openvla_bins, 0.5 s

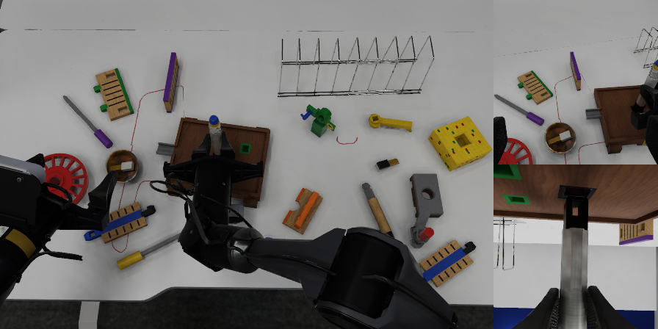R -54 -40 833, 0 -68 74, -100 0 1, 20. L -241 11 659, 23 -59 77, 97 24 -11, 101. Camera 853, -1 -42 -91

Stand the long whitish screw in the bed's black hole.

128 128 129 128 128 128 0 128 128 128 128 128 128 255
